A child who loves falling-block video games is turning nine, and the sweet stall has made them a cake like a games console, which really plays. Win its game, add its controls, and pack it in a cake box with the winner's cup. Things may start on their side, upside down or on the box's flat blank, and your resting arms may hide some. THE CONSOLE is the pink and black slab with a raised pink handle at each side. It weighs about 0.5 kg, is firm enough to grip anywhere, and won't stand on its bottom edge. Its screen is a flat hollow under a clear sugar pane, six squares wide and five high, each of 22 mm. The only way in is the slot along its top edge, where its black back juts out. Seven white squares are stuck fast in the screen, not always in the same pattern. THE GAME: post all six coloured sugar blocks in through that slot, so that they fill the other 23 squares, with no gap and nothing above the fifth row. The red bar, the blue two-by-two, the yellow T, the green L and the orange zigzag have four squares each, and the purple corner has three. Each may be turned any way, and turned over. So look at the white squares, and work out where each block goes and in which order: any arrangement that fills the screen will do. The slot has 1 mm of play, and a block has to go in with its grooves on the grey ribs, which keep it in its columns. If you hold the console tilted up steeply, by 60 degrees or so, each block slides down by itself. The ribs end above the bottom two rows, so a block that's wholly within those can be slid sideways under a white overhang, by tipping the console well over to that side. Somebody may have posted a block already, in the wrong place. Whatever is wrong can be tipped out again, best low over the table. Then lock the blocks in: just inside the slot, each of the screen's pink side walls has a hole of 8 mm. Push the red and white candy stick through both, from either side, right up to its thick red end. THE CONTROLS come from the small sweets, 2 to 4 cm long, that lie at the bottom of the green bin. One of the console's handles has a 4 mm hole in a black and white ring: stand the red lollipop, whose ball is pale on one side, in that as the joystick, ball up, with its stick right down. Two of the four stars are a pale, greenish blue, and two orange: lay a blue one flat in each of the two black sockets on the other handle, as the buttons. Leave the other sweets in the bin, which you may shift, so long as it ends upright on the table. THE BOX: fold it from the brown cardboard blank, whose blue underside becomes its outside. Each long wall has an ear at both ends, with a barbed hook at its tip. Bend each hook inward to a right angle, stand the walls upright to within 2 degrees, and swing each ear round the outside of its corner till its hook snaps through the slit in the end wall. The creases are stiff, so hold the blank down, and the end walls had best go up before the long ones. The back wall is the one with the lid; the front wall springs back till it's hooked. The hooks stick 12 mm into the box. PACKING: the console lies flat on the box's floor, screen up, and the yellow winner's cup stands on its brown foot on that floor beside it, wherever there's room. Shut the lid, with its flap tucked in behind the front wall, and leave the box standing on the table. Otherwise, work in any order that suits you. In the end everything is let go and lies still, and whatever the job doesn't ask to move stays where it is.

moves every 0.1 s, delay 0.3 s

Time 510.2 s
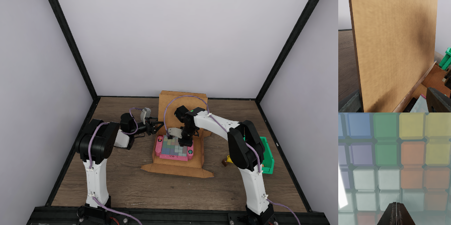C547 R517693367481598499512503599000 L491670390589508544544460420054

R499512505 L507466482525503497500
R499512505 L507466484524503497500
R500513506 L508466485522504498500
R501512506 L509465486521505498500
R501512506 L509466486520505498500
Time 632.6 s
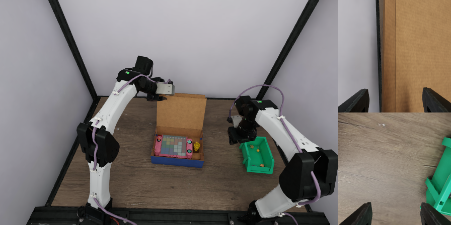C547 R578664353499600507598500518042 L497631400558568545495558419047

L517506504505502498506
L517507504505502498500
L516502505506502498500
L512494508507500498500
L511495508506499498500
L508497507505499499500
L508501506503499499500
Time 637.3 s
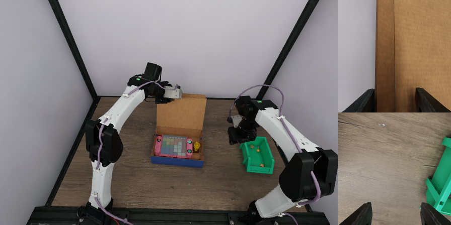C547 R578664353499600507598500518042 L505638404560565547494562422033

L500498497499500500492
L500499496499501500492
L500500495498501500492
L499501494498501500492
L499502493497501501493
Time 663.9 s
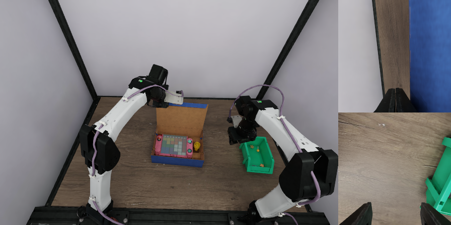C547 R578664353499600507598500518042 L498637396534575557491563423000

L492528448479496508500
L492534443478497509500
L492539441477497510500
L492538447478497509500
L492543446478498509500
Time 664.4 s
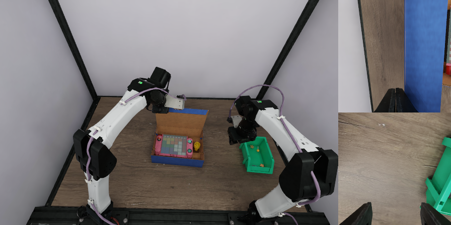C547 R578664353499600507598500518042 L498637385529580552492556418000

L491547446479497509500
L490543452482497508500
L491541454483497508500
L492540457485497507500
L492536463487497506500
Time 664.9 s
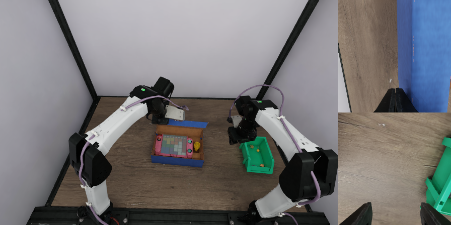C547 R578664353499600507598500518042 L497645371523588541490544411000

L493541464487498507500
L493544466487497507500
L493541470487498507500
L493541472487498507500
L493538476488498506500
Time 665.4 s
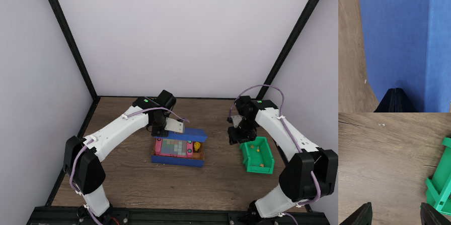C547 R578664353499600507598500518042 L495655361519592534490536407000

L493538477489498506500
L493536477489498506500
L494533479489499506500
L494532481489498506500
L494528482490499506500
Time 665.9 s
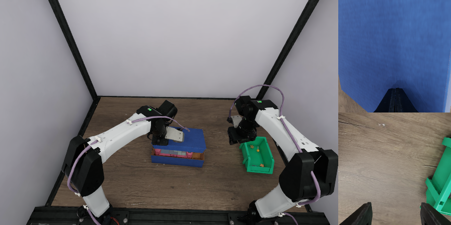C547 R578664353499600507598500518042 L495665357516594529490531405000

L494529482490499506500
L494530483489499506500
L494532483489499506500
L494529483489499506500
L494531483489499506500
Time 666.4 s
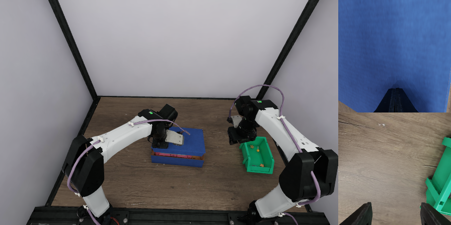C547 R578664353499600507598500518042 L495669355515595527490529405000

L494532484489499506500
L494534484489499507500
L494534484489499507500
L494530485490499506500
L494526485490499506500
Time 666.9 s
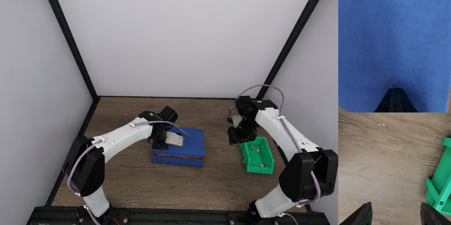C547 R578664353499600507598500518042 L495672355515595526490528404000

L494523486491499506500
L494522486491499506500
L494522486491499506500
L494522486491499506500
L494522486491499506500
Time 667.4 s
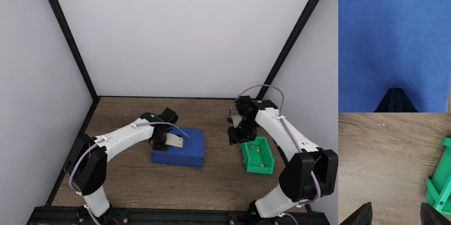C547 R578664353499600507598500518042 L495674354514596525490527404000

L494521486491499505500
L494519487492500505500
L494519486492500505500
L494519486492500505500
L494519486492500505500
L494519486492500505500
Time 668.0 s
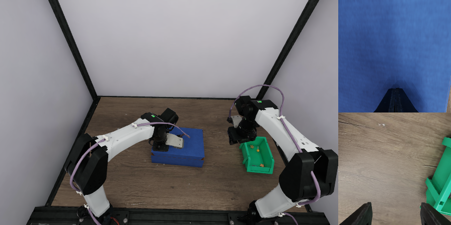C547 R578664353499600507598500518042 L495675354513596525491526404000

L494519486492500505500
L494519486492500505500
L494519486492500505500
L494519486492500505500
L494519486492500505500
L494519486492500505500
L494519486492500505500
R494503496504495504495 L494519486492500505500
R486505492508489507495 L494520486491500505500
R481507489513483511493 L494519486491500505500
R476505490517479513493 L494519486492500505500
R475503496520478515493 L494519486492500505500
R474504499521477515493 L494519487492500505500
R473505500521476516493 L494519486491500505500
R471504500521476516493 L494519486492500505500
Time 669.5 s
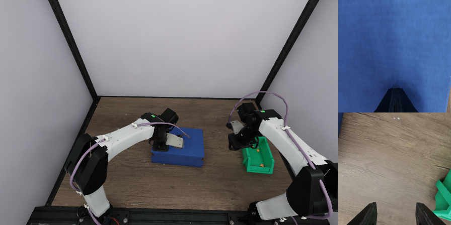C547 R574667348490599514596506529032 L495675354513596525491526404000

R471503500522476516493 L494519486492500505500
R471502500522476516493 L494519486491500505500
R471501499522475516493 L494519486492500505500
R471500499522475516493 L494519486491500505500
R471500498523475517493 L494519486491500505500
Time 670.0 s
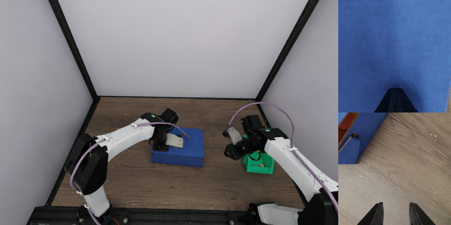C547 R567671343469591527584513553021 L495675354513596525491526404000

R471500497523476517494 L494519486491500505500
R477496500519481513500 L494519486492500505500
R478494501518482513500 L494519486492500505500
R479493501517483512500 L494519486491500505500
R481497498516484511500 L494519487491500505500
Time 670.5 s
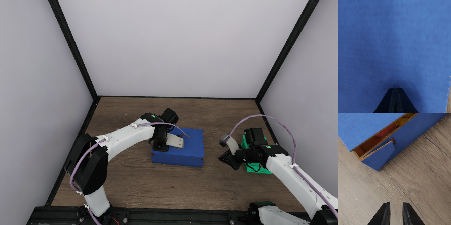C547 R559675339448579533567514573010 L495675354513596525491526404000

R484496498513487509500 L494519486491500505500
R485494499513488509495 L494519486492500505500
R486494500512489509495 L494519487492500505500
R486497497512488509495 L494519486491500505500
R487497497512488509500 L494519486491500505500
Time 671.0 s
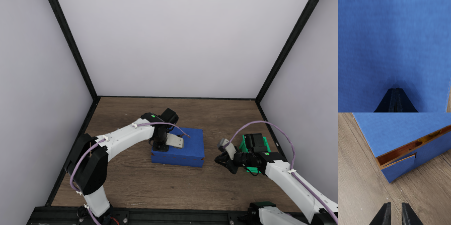C547 R554676338436569534554510584007 L495675354513596525491526404000

R487497497511489508500 L494519486491500505500
R490495499510491507500 L494519486492500505500
R492495500508494505506 L494519487492500505500
R494495500506495504500 L494519486491500505500
R495496499505496504500 L494519487491500505500
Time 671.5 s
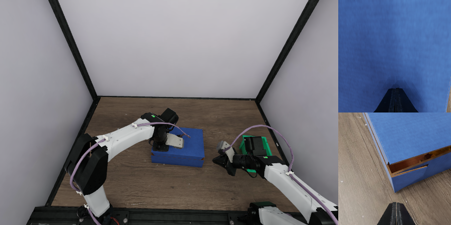C547 R551676337429562533546506589000 L495675354513596525491526404000

R495497499504496503500 L494519486491500505500
R495497499504497503500 L494519486492500505500
R495497499504497503500 L494519487492500505500
R496497499504497503500 L494519486492500505500
R496498499503497503500 L494519486491500505500
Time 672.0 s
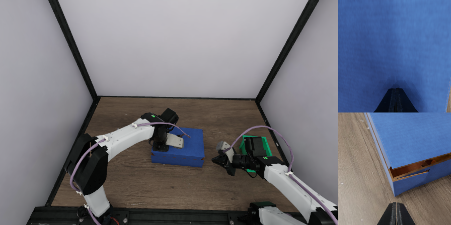C547 R550676337427560533544504590000 L495675354513596525491526404000

R496498498503497503500 L494519486491500505500
R496498498503497503500 L494519486491500505500
R495498498503497503500 L494519487492500505500
R496498498503497503500 L494519487492500505500
R496498498503497503500 L494519486491500505500
R496498498503497503500 L494519486491500505500
R496498498503497503500 L494519486491500505500
R496498498503497503500 L494519486491500505500
R496498499503497503500 L494519486491500505500
R497498500502498502500 L494519487492500505500
R498498501 L494519487492500505500
L494519486491500505500
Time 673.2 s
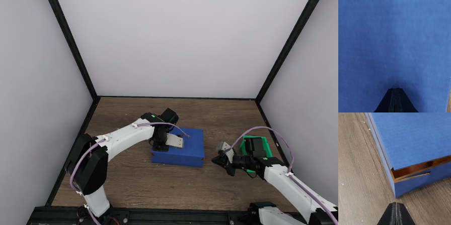C547 R550676337426559533542503590000 L495675354513596525491526404000

L494519486491500505500
L494519486491500505500
R492501498499506499500 L495516489493500504500
R486502495498512497500 L496513491494500503500
R481504494497520495500 L497511493495500503500
R483504499495527494500 L498508495497500502500
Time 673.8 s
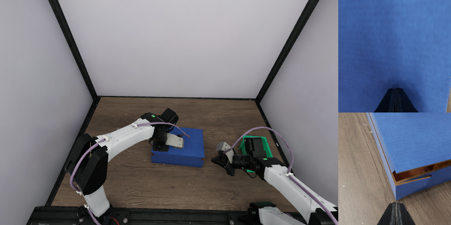C547 R549675337425557533542503591000 L495675354513596525491526404000

R488506506494534494500 L498508495497500502500
R492507510493538494500 L498508495497500502500
R494507512494540494500 L498508495497500502500
R495505513496541494500 L497508495497500502500
R496503522498538495500 L497508495497500502500
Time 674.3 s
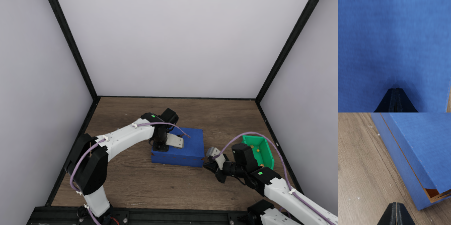C547 R539676330432562539551502586000 L495675354513596525491526404000

R494499530501534496500 L498508495497500502500
R496491538504527500500 L498508495496500502500
R496485540507521503500 L498508495497500502500
R497481533508514505500 L498508495497500502500
R496481528507510505500 L497508495497500502500
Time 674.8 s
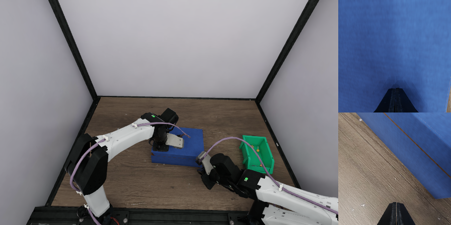C547 R534684329454574548573501568000 L495675354513596525491526404000

R498481526506508504500 L497508495496500502500
R498482524506507503500 L498508495497500502500
R497483522506506503500 L498508495497500502500
R496484520505504503500 L498508495497500502500
R496485518505504503500 L498508495497500502500
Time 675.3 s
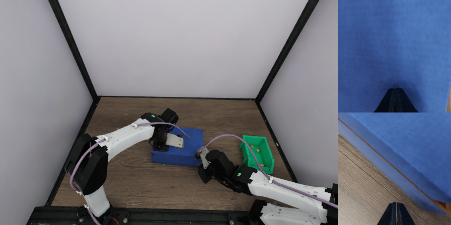C547 R534684335459573554580501560000 L495675354513596525491526404000

R496484516505503502500 L497508495496500502500
R495484514506503502500 L497508495496500502500
R496484513506503502500 L498508495497500502500
R496485513505503502500 L497510493495500503500
R496485512505503502500 L496513491494500503500
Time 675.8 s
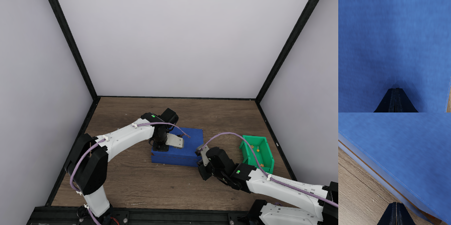C547 R535684337460573555582501558000 L495675354513596525491526404000

R496486512505503501500 L496514490494500503500
R497486512505503501500 L495516489493500504500
R497486512505503501500 L494519487492500505500
R496485512505503502500 L494520486491500505500
R496485512505503502500 L494519486491500505500
R496485512505503502500 L494519486491500505500
R497485512505503501500 L494519486491500505500
R497485512505503501500 L494519486491500505500
R497487511505502501500 L494519487492500505500
R499491509504502501500 L494519487492500505500
R500493508503503500500 L494519486491500505500
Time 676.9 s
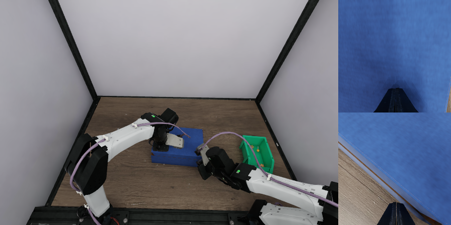C547 R534682338459572556582502558000 L495675354513596525491526404000

R500493508503503500500 L494519486491500505500
R500493508503503500500 L494519486491500505500
R500493508503503500500 L494519487492500505500
R500493508503503500500 L494519487492500505500
R500493507503503500500 L494519486491500505500
R500493507503503500500 L494519486491500505500
R500493507503502500500 L494519486491500505500
R500493507503502500500 L494519487492500505500
R500493507503502500500 L494519486492500505500
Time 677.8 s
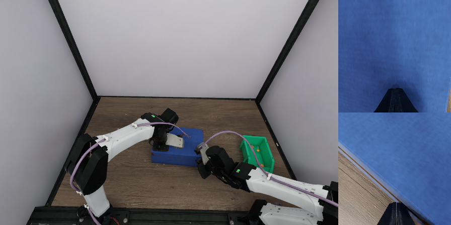C547 R533682339459571557582501558000 L495675354513596525491526404000

R500493507503502500500 L494519486491500505500
R500493507503502500500 L494519486491500505500
R500494506503502500500 L494519486491500505500
R500494506503502500500 L494519486492500505500
R500494506503502500500 L494519486492500505500
R500494506503502500500 L494519486491500505500
R500494506503502500500 L494519486491500505500
R500494506503502501500 L494519486491500505500
R500494506503502501500 L494519486491500505500
R500494506503502501500 L495515489493500504500
R500494506503502501500 L496510491494500503500
R500494506503502501500 L496510491494500503500
R500491506503502501500 L497505493496500502500
R500488506503502501500 L498501495497500502500
R500488506503502501500 L498498497498500501500
R500491504 L499496498
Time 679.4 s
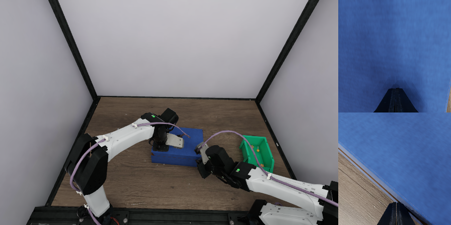C547 R533681339459572557582501558000 L495675354513596525491526404000

R501495502 L500493499499500500500
R501496502 L500492499
R501496502 L500492499
R501496502 L500492499
R501496501 L500493499
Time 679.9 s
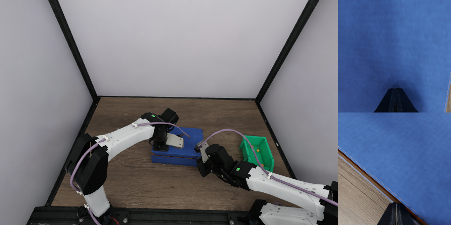C547 R533679340459571558582501557000 L495674355513596525491526404000

R501496501 L501493499
R500497501 L501493499
R500497500 L502493500
R500497500 L502493500
R500497500 L502493500
R500497500 L502493500
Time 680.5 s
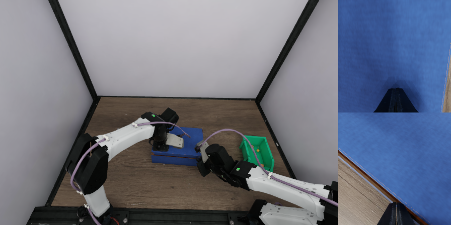C547 R533679340460570559583500556000 L494674354512596524491525404000

R500497500 L501493501
R500498500 L502494501
R500498499 L502494501
L503495501
L502495501
L502495501
L502495501
L502495501
L502495501
L502495501
R500503498 L502496501
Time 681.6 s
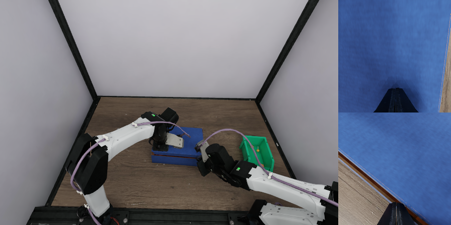C547 R533678341460570560583500556000 L494674354512596524491525404000

R500504498 L502497501
R500504498 L501498501
R500504498 L501498501
R500503498 L501498501
R500503498 L501498501
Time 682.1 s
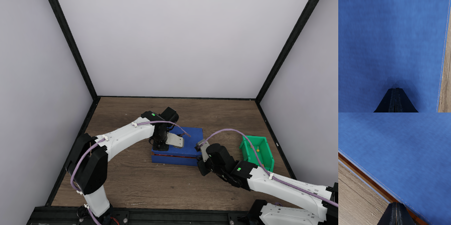C547 R533677341460569560583500556000 L494673354512596523491525404000

R500504498 L501498501
R500504498 L501498501
R500505498 L501501501
R500507497 L501504500
R499508496 L501507500
R498510495 L500510500
R499511495 L500510500
R501511495 L499513498
R502512495 L498516497
R502512495 L498515497
R502512496 L497517496
R501511496 L497518495
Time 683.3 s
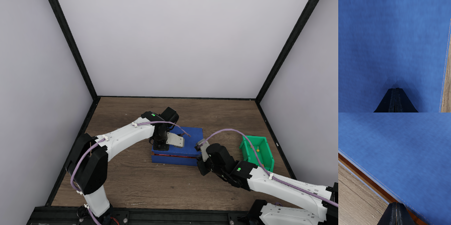C547 R533677341459568561583500556000 L495673355513596525491526404000

R502511496 L497518495
R501511496 L497516495
R502511496 L497514495498500502500
R502511495498499498500 L496513495498500502500
R502511496498499498500 L497513495498500502500
